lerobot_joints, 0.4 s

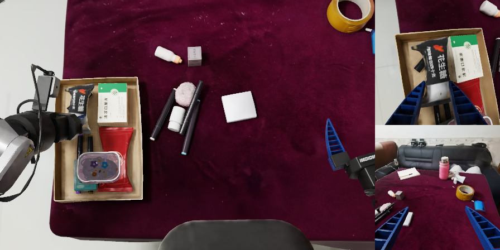R joints 28 -8 -31 -131 98 -50 33, 343 -322 246, 94 24 -26, 25 -97 -1, 102. L joints -15 64 -25 -103 -117 -52 -111, 401 279 78, 39 -29 -87, -13 -96 26, 40. Camera 127 18 1151, 23 -1 -97, -2 -100 0
{"right_j1.pos": 27.9, "right_j2.pos": -7.9, "right_j3.pos": -31.4, "right_j4.pos": -131.5, "right_j5.pos": 97.6, "right_j6.pos": -49.7, "right_j7.pos": 33.3, "right_grip.pos": 100, "left_j1.pos": -14.6, "left_j2.pos": 63.8, "left_j3.pos": -25.5, "left_j4.pos": -103.1, "left_j5.pos": -117.1, "left_j6.pos": -52.0, "left_j7.pos": -111.1, "left_grip.pos": 39}

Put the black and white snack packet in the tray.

{"right_j1.pos": 27.9, "right_j2.pos": -7.9, "right_j3.pos": -31.4, "right_j4.pos": -131.5, "right_j5.pos": 97.6, "right_j6.pos": -49.7, "right_j7.pos": 33.3, "right_grip.pos": 100, "left_j1.pos": -14.6, "left_j2.pos": 62.6, "left_j3.pos": -26.3, "left_j4.pos": -101.6, "left_j5.pos": -117.7, "left_j6.pos": -51.1, "left_j7.pos": -110.2, "left_grip.pos": 34}
